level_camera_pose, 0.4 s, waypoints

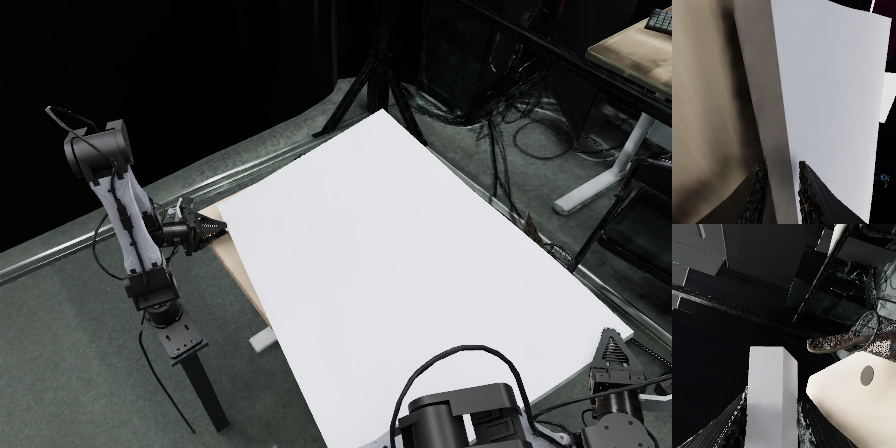R 427 698 373, 19 -11 98, 32 94 4, 23. L -278 916 786, 87 30 40, 27 -96 13, 21. Camera 953, 0 75 66, 100 0 0
R607675343519489598532594504023 L431729446587530540527404513021

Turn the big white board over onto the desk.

R606663345520482596541591508000 L430729447586530541527405513020
